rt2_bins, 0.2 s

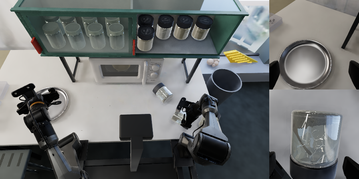R 146 -321 90, 7 11 -99, 82 -58 0, 98. L 165 406 289, 71 45 -55, 55 -84 1, 98. Camera -197 -5 918, 54 -3 -84, -1 -100 2

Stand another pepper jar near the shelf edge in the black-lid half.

0 129 130 110 128 128 127 1 128 128 128 128 128 128 0
